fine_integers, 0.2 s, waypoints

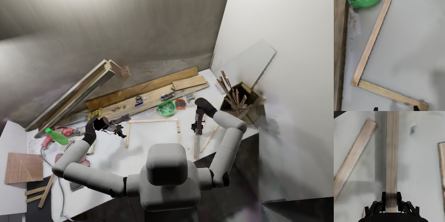R 416 -254 50, -27 6 -96, 20 98 0, 20. L 435 309 112, 16 -33 -93, -94 -33 -5, 69. Camera -118 2 1311, 51 -3 -86, -9 -100 -2
41575,-25402,4983,-2913,-28496,-418,2001,43491,30853,11189,23749,-17058,4848,6943

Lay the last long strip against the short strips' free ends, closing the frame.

41573,-25393,4984,-2909,-28497,-401,796,43038,31636,11288,23918,-16688,4859,7040
